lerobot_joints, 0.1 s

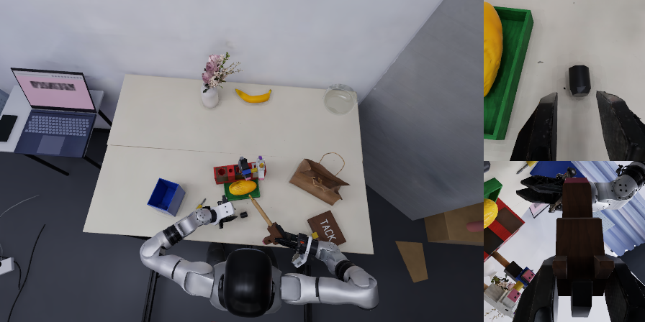R joints -3 -115 54 -37 -76 20 -59, 152 -107 170, 24 96 -16, -65 27 71, 26. L joints -34 72 -41 -31 -55 34 -21, 238 57 76, 26 -71 -65, -94 -35 1, 26. Camera 66 27 1124, 35 2 -93, 8 -100 1
{"right_j1.pos": -3.1, "right_j2.pos": -114.8, "right_j3.pos": 54.3, "right_j4.pos": -36.6, "right_j5.pos": -76.1, "right_j6.pos": 20.3, "right_j7.pos": -58.8, "right_grip.pos": 30, "left_j1.pos": -34.0, "left_j2.pos": 72.2, "left_j3.pos": -41.3, "left_j4.pos": -30.9, "left_j5.pos": -55.4, "left_j6.pos": 33.8, "left_j7.pos": -20.7, "left_grip.pos": 30}

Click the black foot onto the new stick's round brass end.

{"right_j1.pos": -1.5, "right_j2.pos": -116.4, "right_j3.pos": 58.0, "right_j4.pos": -38.6, "right_j5.pos": -76.2, "right_j6.pos": 26.7, "right_j7.pos": -58.1, "right_grip.pos": 0, "left_j1.pos": -36.7, "left_j2.pos": 69.5, "left_j3.pos": -42.6, "left_j4.pos": -34.6, "left_j5.pos": -59.0, "left_j6.pos": 43.7, "left_j7.pos": -13.2, "left_grip.pos": 31}
